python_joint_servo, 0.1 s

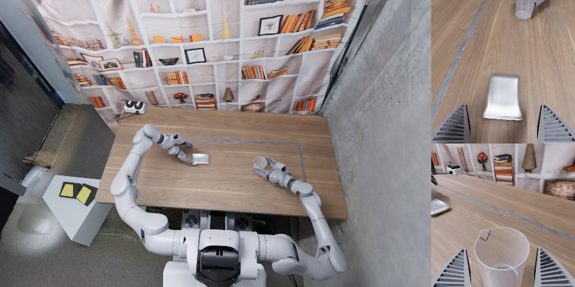R joints -108 -56 10 -111 41 -20 30, 536 -246 73, 68 57 -47, 64 -77 0, 102. L joints 31 52 53 -70 -19 12 -77, 578 184 82, 6 -64 -77, -99 -10 0, 106. Camera -135 21 1404, 52 1 -86, 5 -100 2
right.servo_j([-1.888, -0.978, 0.172, -1.932, 0.718, -0.357, 0.528])
right.gripper.move(0.102)
left.servo_j([0.547, 0.910, 0.933, -1.226, -0.339, 0.207, -1.345])
left.gripper.move(0.106)

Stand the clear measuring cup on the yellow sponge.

right.servo_j([-1.887, -0.978, 0.171, -1.931, 0.718, -0.356, 0.528])
right.gripper.move(0.098)
left.servo_j([0.547, 0.911, 0.933, -1.226, -0.340, 0.207, -1.345])
left.gripper.move(0.108)
